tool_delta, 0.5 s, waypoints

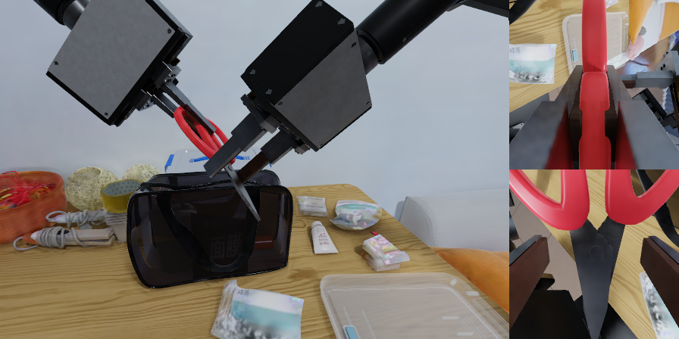R -25 110 258, -72 70 2, 50 50 71, 51. L -66 75 308, 71 71 -1, 70 -71 -1, 6. Base. Camera 389, 0 39 92, 100 -1 0

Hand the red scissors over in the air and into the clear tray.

R499501500500500500458 L500500500500500500494 B500500500
